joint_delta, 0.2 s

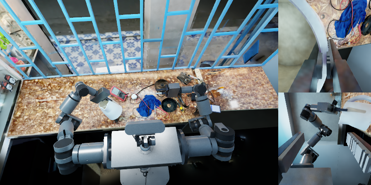R joints 137 -87 75 76 94 -76 -148, 416 -130 337, 1 100 -3, 0 -3 -100, 49. L joints -133 -70 132 -95 -70 89 -63, 431 245 210, -4 -57 -82, 22 -81 55, 4. Camera -110 17 1332, 47 -1 -88, -6 -100 -2

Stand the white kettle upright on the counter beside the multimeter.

R499496497500500501500499 L442553547491559556402496
